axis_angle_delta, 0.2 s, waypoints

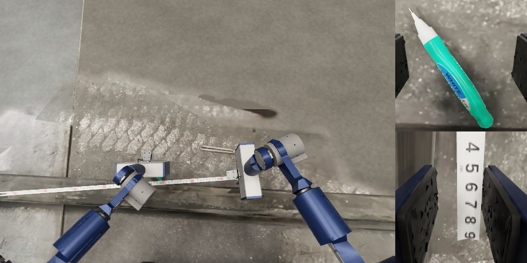R 470 -141 111, 1 0 -100, 100 8 1, 23. L 520 171 54, 28 -5 -96, 2 -100 6, 59. Camera 343 -1 910, 35 1 -94, 2 -100 0

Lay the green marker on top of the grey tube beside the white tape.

right gripper: 2.2
left position: -1.0 0.8 -2.1; rotation: 0.81 0.39 0.44 2.5; gripper: 6.0
